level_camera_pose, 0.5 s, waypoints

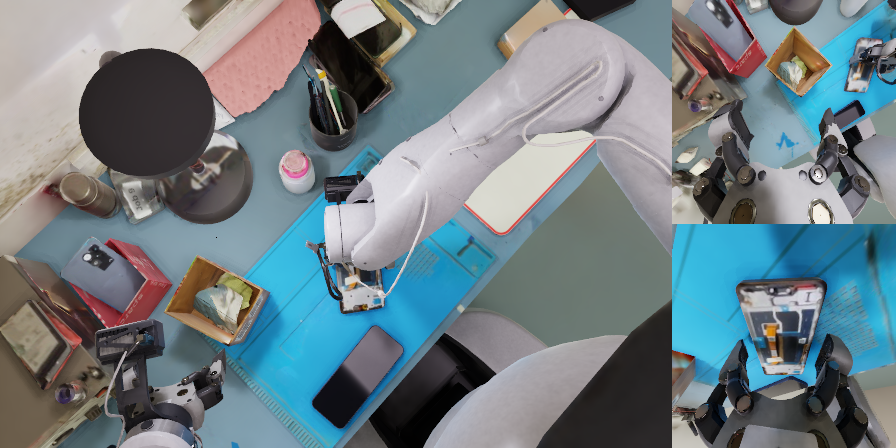R 39 983 115, 0 100 0, 99 0 10, 98. L -199 756 -56, -11 87 49, 97 -1 23, 95. Camera 998, 0 99 17, 100 0 0
R510746279500600500599500510098 L450689236489587549597499523095

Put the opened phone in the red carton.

R511736282498600508599500516099 L453689239489588547597500522096
